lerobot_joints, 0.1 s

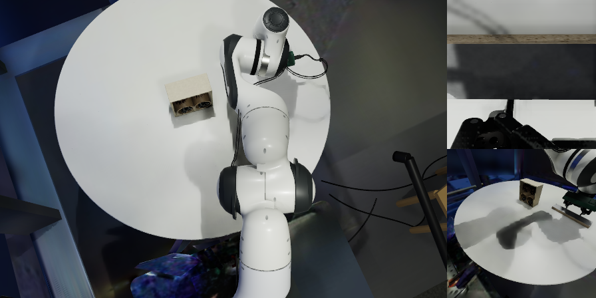R joints -21 62 -6 -58 13 133 -21, 779 -347 4, 29 -6 -96, 16 99 -1, 82. Camera 203 19 1212, 23 -10 -97, -38 -92 0
{"j1.pos": -21.3, "j2.pos": 61.8, "j3.pos": -6.1, "j4.pos": -57.5, "j5.pos": 13.2, "j6.pos": 133.1, "j7.pos": -20.9, "grip.pos": 93}

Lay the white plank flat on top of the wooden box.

{"j1.pos": -20.9, "j2.pos": 59.1, "j3.pos": -6.7, "j4.pos": -61.1, "j5.pos": 12.3, "j6.pos": 129.2, "j7.pos": -20.9, "grip.pos": 93}
